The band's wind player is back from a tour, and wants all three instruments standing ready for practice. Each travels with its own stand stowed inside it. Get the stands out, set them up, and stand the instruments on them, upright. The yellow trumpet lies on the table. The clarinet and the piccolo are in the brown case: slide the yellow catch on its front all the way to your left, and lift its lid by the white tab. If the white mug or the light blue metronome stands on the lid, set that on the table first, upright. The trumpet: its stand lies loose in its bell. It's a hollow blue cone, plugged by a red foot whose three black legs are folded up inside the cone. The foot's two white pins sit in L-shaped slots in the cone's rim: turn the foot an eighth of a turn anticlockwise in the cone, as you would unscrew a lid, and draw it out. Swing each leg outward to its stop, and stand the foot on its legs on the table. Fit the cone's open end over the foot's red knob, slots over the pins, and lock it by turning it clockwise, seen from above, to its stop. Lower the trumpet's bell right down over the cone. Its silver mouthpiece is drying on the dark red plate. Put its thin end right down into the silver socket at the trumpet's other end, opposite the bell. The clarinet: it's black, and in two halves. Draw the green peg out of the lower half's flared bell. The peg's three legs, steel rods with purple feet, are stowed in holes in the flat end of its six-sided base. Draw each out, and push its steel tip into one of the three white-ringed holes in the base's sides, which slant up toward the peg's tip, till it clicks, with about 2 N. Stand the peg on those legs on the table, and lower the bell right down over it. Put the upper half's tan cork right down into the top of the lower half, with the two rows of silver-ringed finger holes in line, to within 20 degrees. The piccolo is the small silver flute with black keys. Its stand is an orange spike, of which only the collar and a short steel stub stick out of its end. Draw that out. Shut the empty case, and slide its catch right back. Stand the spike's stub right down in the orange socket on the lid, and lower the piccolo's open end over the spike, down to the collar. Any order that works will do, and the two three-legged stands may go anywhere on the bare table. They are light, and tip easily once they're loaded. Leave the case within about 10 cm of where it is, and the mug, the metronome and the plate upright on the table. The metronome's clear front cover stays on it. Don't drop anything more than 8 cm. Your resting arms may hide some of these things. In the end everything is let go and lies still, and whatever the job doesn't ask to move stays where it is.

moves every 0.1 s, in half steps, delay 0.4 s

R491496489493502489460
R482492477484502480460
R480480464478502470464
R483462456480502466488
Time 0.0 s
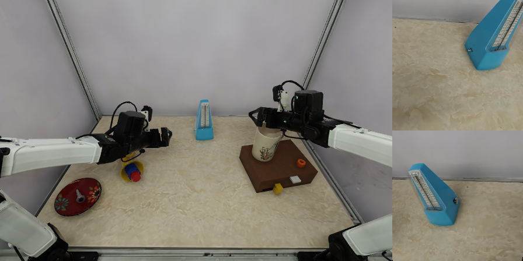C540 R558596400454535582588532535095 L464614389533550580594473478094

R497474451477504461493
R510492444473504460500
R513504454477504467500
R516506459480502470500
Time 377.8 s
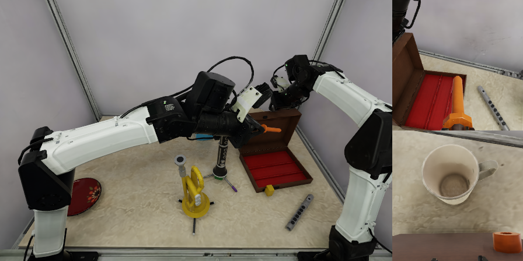C540 R579602415488581558598502518030 L541571343585541533536500407010

R515514417489500501500
R515520418489500501500
R513520424490500499500
R515528423490500499500
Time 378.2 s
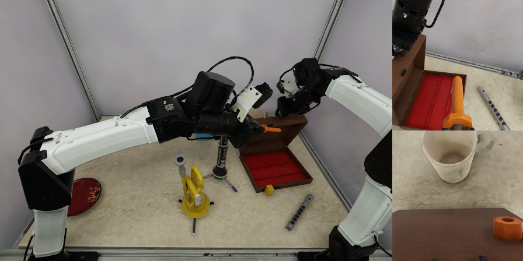C540 R581602402489583555598502517030 L541571343585541533536500407010

R513532424492498499500
R513532429492498499500
R513540430490498499500
R511544434490498499500
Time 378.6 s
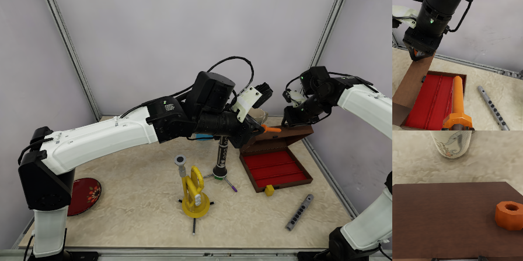C540 R583605390490585552599502517030 L541571343585541533536500407010

R512544439490498499500
R513554437488498498500
R512560439488498498500
R510558444490498499500
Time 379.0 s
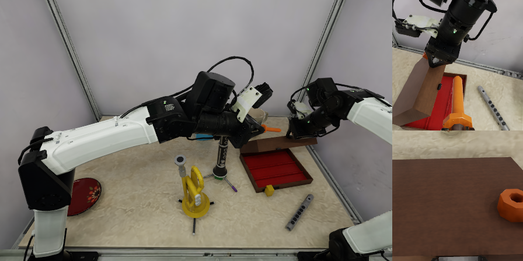C540 R585610381490586550599502517030 L541571343585541533536500407010

R511562447488498498500
R509564453488498498500
R509570454485498499500
R509576453484498499500
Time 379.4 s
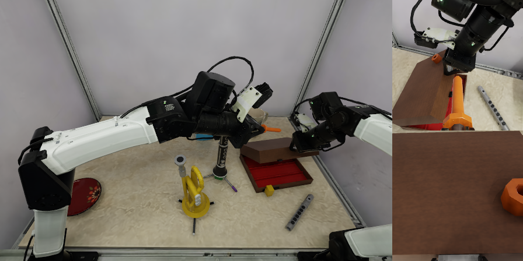C540 R587617371490587549599502517030 L541571343585541533536500407010

R508556469485498499500
R506550477488498498500
R506544481490498499500
R506548481490498499500
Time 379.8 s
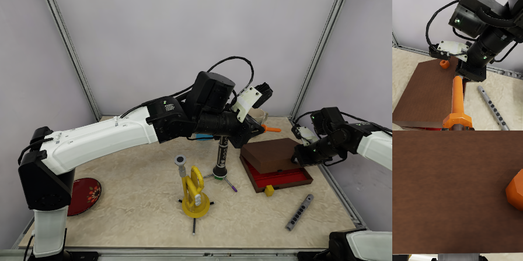C540 R588626365491588547599502517030 L541571343585541533536500407010

R506546483490498499500
R504538487490498499500
R504534489492500499500
R503528491492498499500
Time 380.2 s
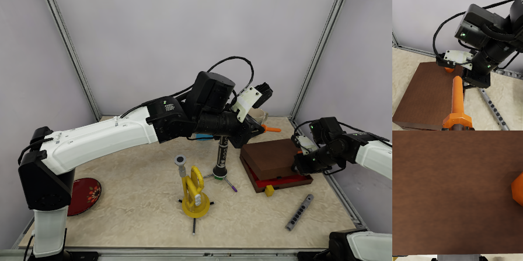C540 R589632361491589544599502517030 L541571343585541533536500407010

R503528491492498499500
R503528491492498499500
R503532491492498499500
R503530491492498499500
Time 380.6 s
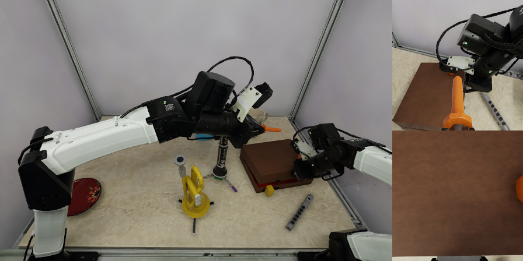C540 R589637359491590543599502517030 L541571343585541533536500407010

R503524492492498499500
R504518495492498499500
R504514495492498499500
R502514494492498499500
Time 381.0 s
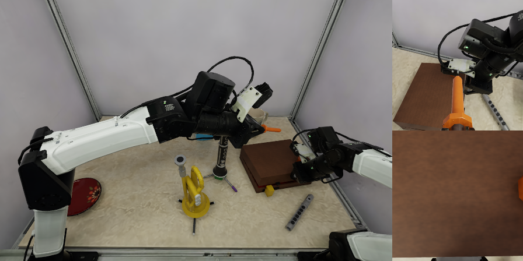C540 R589640358491590543599502517030 L541571343585541533536500407010

R502514494492498499500
R502514494492498499500
R501514496492498499500
R501512496494500500500
R501508496
hold
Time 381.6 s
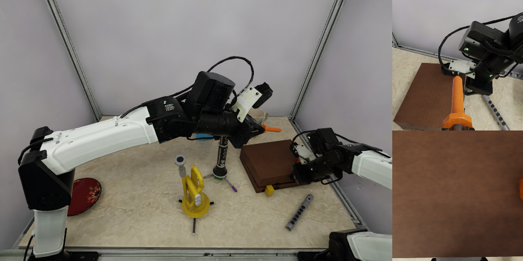C540 R589640358491590542599502517030 L541571343585541533536500407010

hold
hold
R501500498500500500516
R501500498500500500516
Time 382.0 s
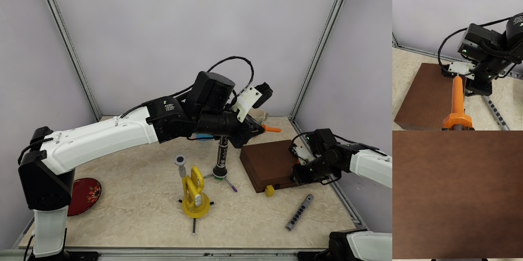C540 R589642358491591540598502517030 L541571343585541533536500407010

R500498500500500500511
R497496501
R497496503
R497496503
R497496503
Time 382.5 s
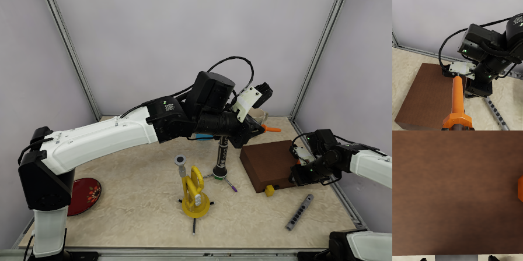C540 R590642357491592539599502517045 L541571343585541533536500407010

R499496504
R500472494
R501450484
R485450476506498502500
R470454477512498502500
R446488473516500503500
R434516470516504503500
R436534470514508503500
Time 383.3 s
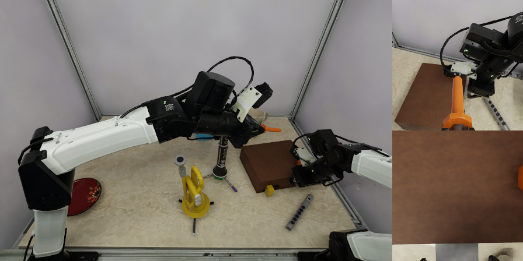C540 R590639355491592538599502517045 L541571343585541533536500407010

R449530483517514506500
R460516501521518507500
R468508508521520507500
R471504511521518507500
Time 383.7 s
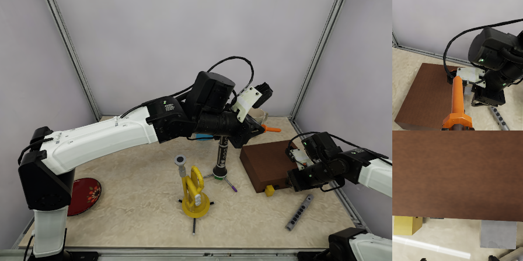C540 R581639349488590542597502524045 L541571343585541533536500407010

R477502513519516506500
R485500514515514505500
R489498513513512504500
R487498513513510504500
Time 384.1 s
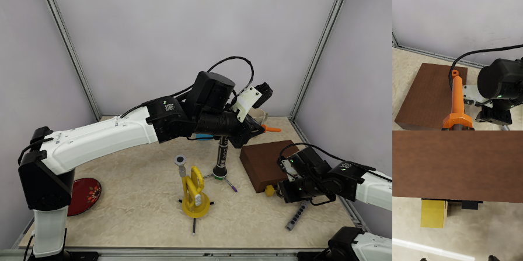C540 R573643345488588547597501523045 L541571343585541533536500407009

R485502508511508504500
R484504505511508504500
R485504506509508503500
R491502508510508501500
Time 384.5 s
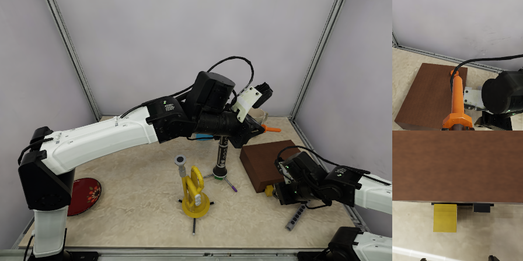C540 R571644345488586550598502520045 L541571343585541533536500407009

R496500511508508501500
R498498512508508501500
R501498511506508502500
R499498510506506502500
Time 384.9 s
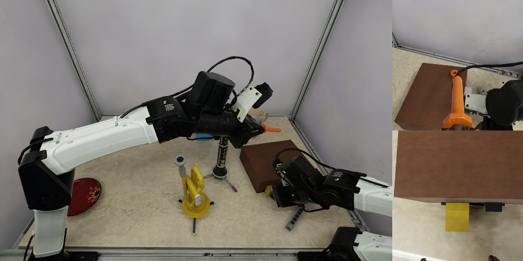C540 R568645344487584552598502520045 L541571343585541533536500407009

R499498510506506502500
R499498508506504502500
R501500504
hold
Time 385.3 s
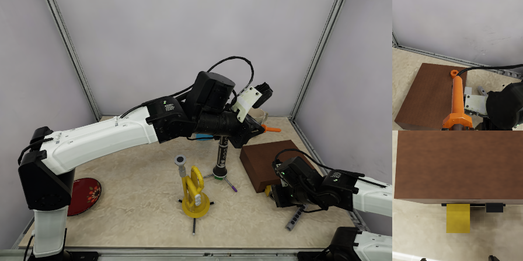C540 R568645345488584553598502519045 L541571343585541533536500407009

hold
hold
hold
hold
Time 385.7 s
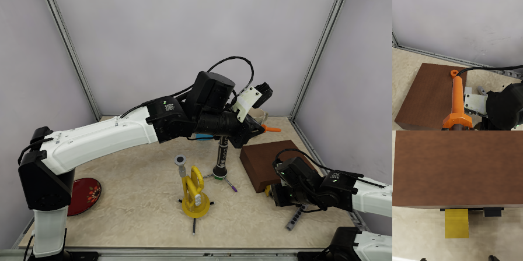C540 R568645346489583555599502517045 L541571343585541533536500407009

R498512512
R497526522501502498500
R497538528
R499540529
R498530531
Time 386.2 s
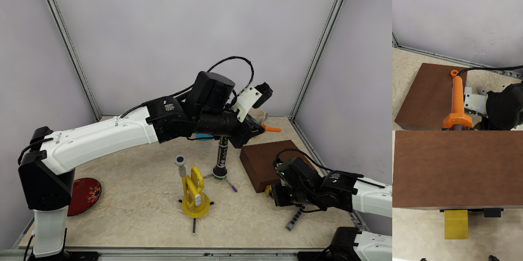C540 R568645346488582556599502517045 L541571343585541533536500407009

R496524530503496503500
R492516523503494503500
R491510514501494503500
R503502509501494504500
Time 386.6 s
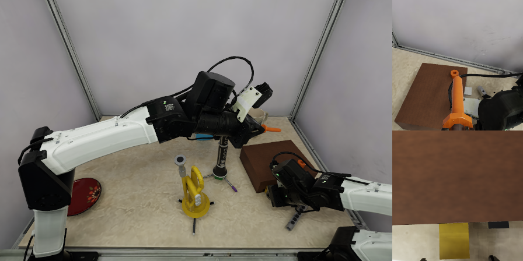C540 R569651349491583555599501515045 L541571343585541533536500407009

R516502508499494504500
R532504506497494501500
R532502504497492501500
R534500505498492499500
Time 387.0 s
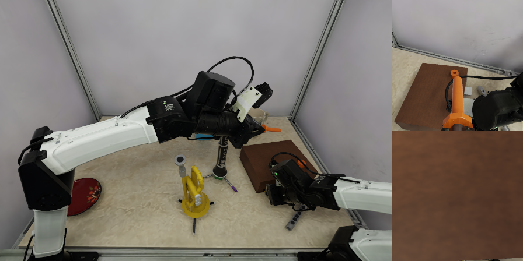C540 R569653352491582557599501515045 L541571343585541533536500407009

R534500505498492499500
R534500505498492499500
R532500504498492499500
R523502501498492499500
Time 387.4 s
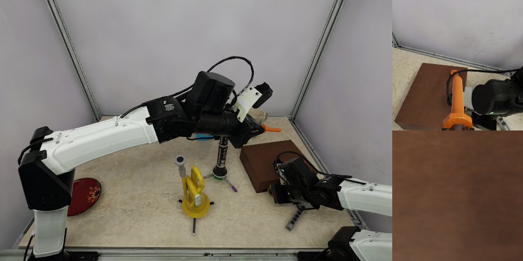C540 R574653353491582557599502513045 L541571343585541533536500407009

R515506499497494497500
R510508495497496497500
R509508497
R499500489
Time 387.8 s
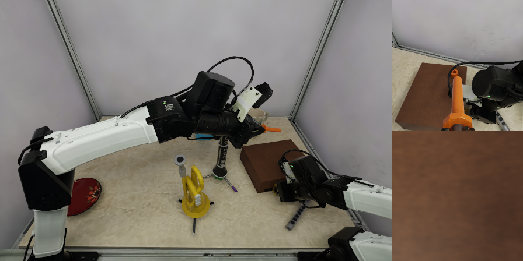C540 R578652354489581557599503515045 L541571343585541533536500407009

R487494483
R487476470
R492458461
R499450466
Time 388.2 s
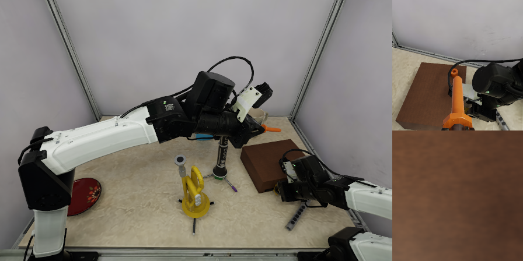C540 R579652354488581557599503517045 L541571343585541533536500407009

R501446473
R502464482
R503482486494502498500
R503488492
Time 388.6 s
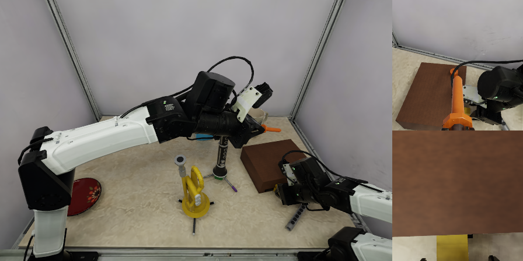C540 R577649350488581557598502518045 L541571343585541533536500407009

R499488497
R497484501
R494482504
R494484504
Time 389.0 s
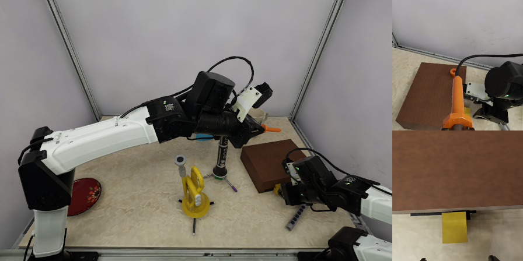C540 R578646347489582556598501517045 L541571343585541533536500407009

R494488504
R497496501
hold
hold
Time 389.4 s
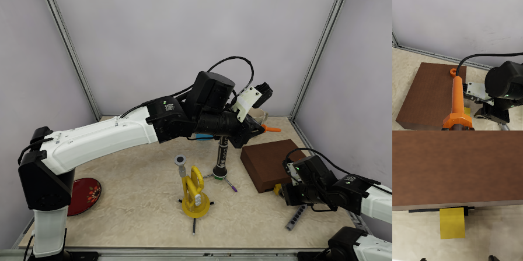C540 R578645347489582556599501517045 L541571343585541533536500407009

hold
hold
R499514510500496500500
R497530520500494500500
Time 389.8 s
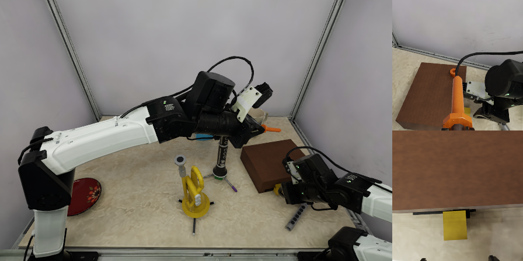C540 R577644347489582556599502517045 L541571343585541533536500407009

R495540528499494502500
R494544530501492503500
R492546523501492503500
R491540520503492505500
R491530514503492505500
R494522506503494505500
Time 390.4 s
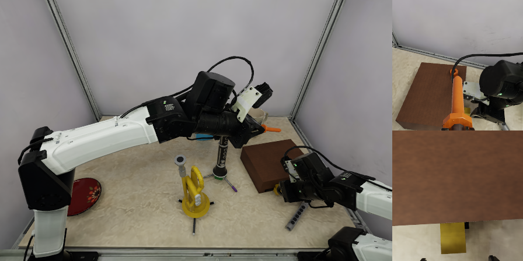C540 R578648351490583555599501517045 L541571343585541533536500407009

R508516503503494503500
R519514500501494503500
R530516499499494502500
R528514499499492502500
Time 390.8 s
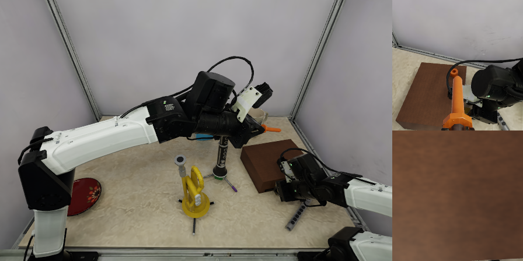C540 R577651354489582556598501517045 L541571343585541533536500407009

R520516496500492500500
R517518493
R513520492
R513520492
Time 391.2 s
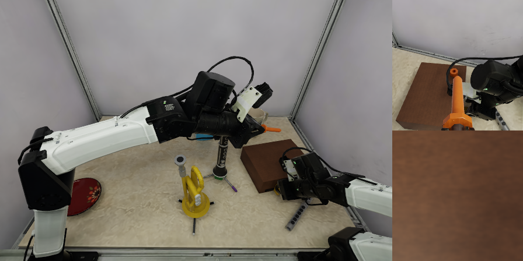C540 R579651355487582556598503518045 L541571343585541533536500407009

R503512484
R492506478
R492486466
R496472456
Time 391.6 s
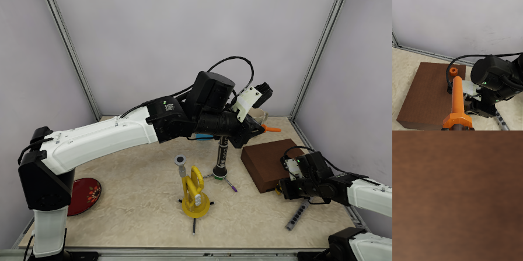C540 R580651355485582556598503520045 L541571343585541533536500407009

R502466456
R506464464494504498500
R504476474494504498500
R504492480492502497500
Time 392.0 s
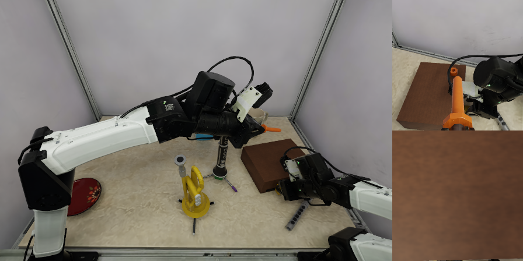C540 R579649352485581557598502522045 L541571343585541533536500407009

R503500486494502498500
R500498494
R499496497
R498494499
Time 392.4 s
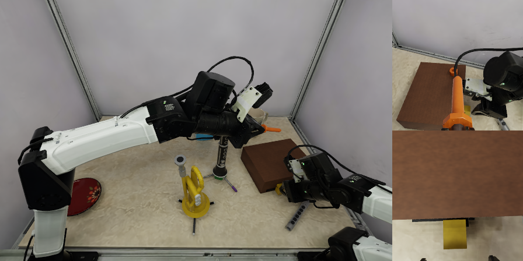C540 R579644349486581557598502521045 L541571343585541533536500407009

R497494501
R497494501
R497496501
hold
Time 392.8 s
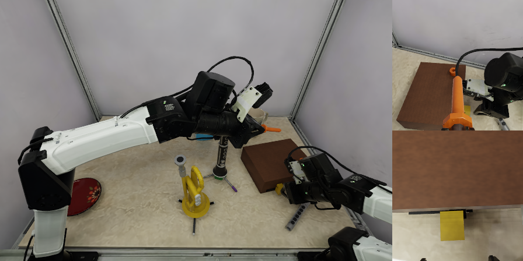C540 R580645348488582556598501520045 L541571343585541533536500407009

hold
hold
R496514511499498502500
R491530520499496502500
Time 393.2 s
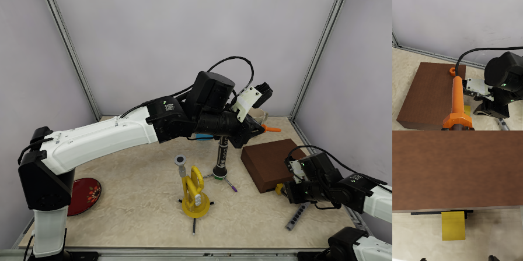C540 R580644348487582556598502520045 L541571343585541533536500407009

R491540527
R491544528501494503500
R494548523501494503500
R495542522503494503500
R494530517505494504500
R495524509503494503500
R507516504501494503500
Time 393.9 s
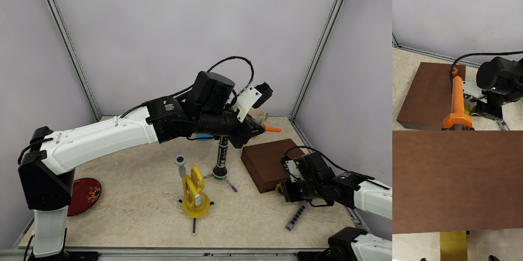C540 R579648351488583555598501519045 L541571343585541533536500407009

R520516503
R527518501
R526520498498494499500
R520520496499494497500
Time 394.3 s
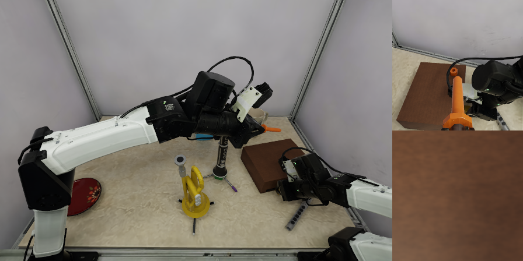C540 R578651355487582557598501520045 L541571343585541533536500407009

R518520496
R517520493
R515520492
R504514487
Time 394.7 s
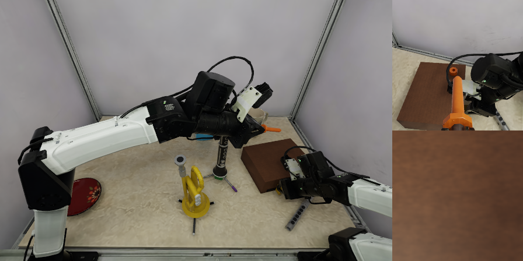C540 R581650355484582556598504522045 L541571343585541533536500407009

R496506480
R496488467
R500472456
R503468454
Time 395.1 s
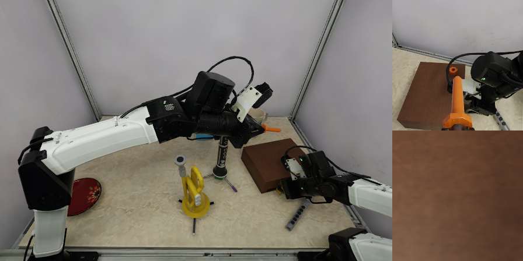C540 R581651356484581556597504523045 L541571343585541533536500407009

R505466460494502500500
R503480473492502499500
R503494480492502499500
R500502487492500499500
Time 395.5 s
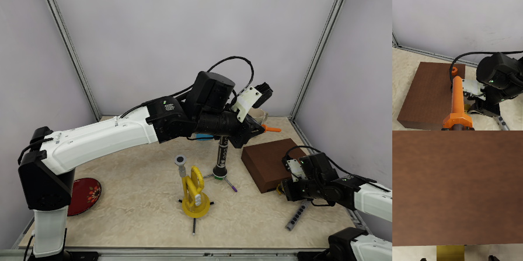C540 R580646352485580558597502523045 L541571343585541533536500407009

R499502491
R497498497
R496498499
R496496499
